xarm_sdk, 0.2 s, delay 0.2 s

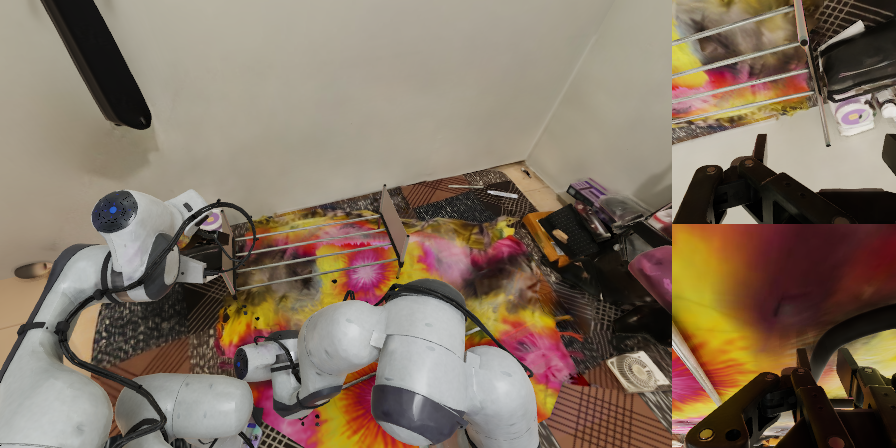R 223 47 26, 36 -55 -75, 85 53 2, 27. L 353 364 391, 48 1 -88, 0 100 1, 88. Camera -117 6 1064, 63 4 -77, 7 -100 0
right.set_servo_cartesian([222.6, 46.9, 25.9, 178.8, 41.3, 121.1])
right.set_gripper_position(261)
left.set_servo_cartesian([352.6, 363.6, 390.7, 179.6, 28.9, 179.9])
left.set_gripper_position(845)

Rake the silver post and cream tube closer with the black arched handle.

right.set_servo_cartesian([223.1, 45.8, 24.3, 180.0, 40.9, 122.1])
right.set_gripper_position(228)
